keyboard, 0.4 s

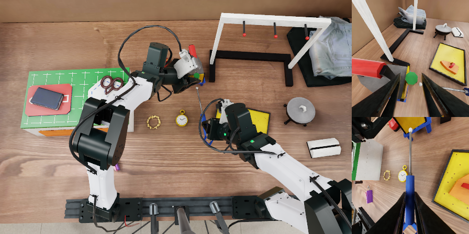R 103 823 249, -52 72 45, 84 53 12, 16. L 67 789 415, 83 50 26, 30 -1 -95, 41. Camera 903, 0 95 32, 100 0 0

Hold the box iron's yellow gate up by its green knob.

R> x16 L> r1 i1 x41
